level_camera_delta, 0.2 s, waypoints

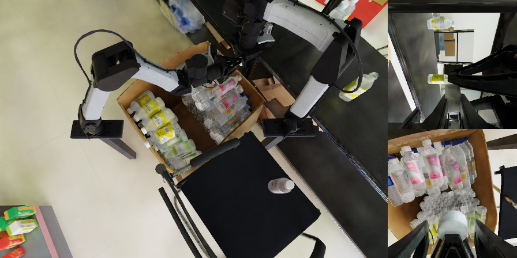R 181 651 502, 2 100 -1, 44 -2 -90, 51. L 168 661 495, 90 2 43, 2 -100 2, 14. Camera 829, 0 94 33, 100 0 0

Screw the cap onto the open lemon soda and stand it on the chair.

R502501498500500500492 L500500500500500500497
